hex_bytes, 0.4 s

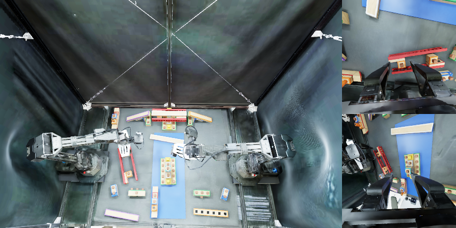R 31 994 270, -47 86 20, 86 50 -12, 45. L -245 1136 343, 15 99 3, 19 0 -98, 52. Camera 1233, 1 89 45, 100 -1 0

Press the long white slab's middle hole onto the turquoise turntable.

80080080080080080052FCD771B8287DB7309D3361
